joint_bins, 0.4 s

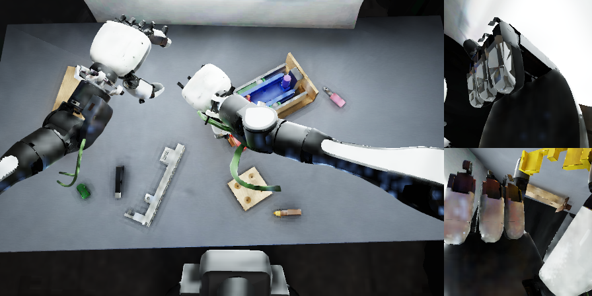R joints -22 -91 76 -81 -22 9, 473 51 85, -20 36 -91, -84 -54 -2, 67, tips 37 118 71, 38 26 80, 25 72 4, 39 72 -9, 55 69 -26. L joints 33 -57 70 -14 -36 64, 547 151 191, 12 -79 -61, 84 -25 48, 72, tips 24 -121 73, 30 -26 75, 17 -69 6, 32 -69 -7, 46 -70 -20. Camera 155 8 867, 29 2 -96, 0 -100 -2

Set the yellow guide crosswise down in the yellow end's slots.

121 142 138 90 172 204 61 128 128 128 128 128 128 128 128 128 128 128 128 128 128 128 128 128 128 128 128 128 193 128 128 128 128 128 128 128 128 128 128 128 128 128 128 128
